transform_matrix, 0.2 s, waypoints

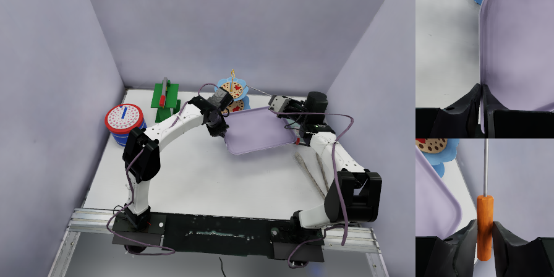R 460 -240 267, 84 47 -28, 46 -34 82, 19. L 347 0 172, 42 -21 -88, 30 -88 36, 4. Camera -194 35 921, 56 3 -83, 6 -100 1
right matrix: -0.295 0.463 0.836 0.460 0.812 -0.339 0.475 -0.240 0.503 0.819 -0.276 0.267; gripper: 0.019
left matrix: 0.854 0.305 0.423 0.347 0.421 -0.882 -0.214 0.000 0.307 0.360 -0.881 0.172; gripper: 0.004

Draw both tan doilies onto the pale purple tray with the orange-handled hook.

right matrix: -0.521 0.290 0.803 0.501 0.791 -0.188 0.582 -0.224 0.320 0.938 -0.132 0.297; gripper: 0.000
left matrix: 0.846 0.286 0.451 0.364 0.432 -0.863 -0.263 -0.004 0.314 0.417 -0.853 0.194; gripper: 0.000
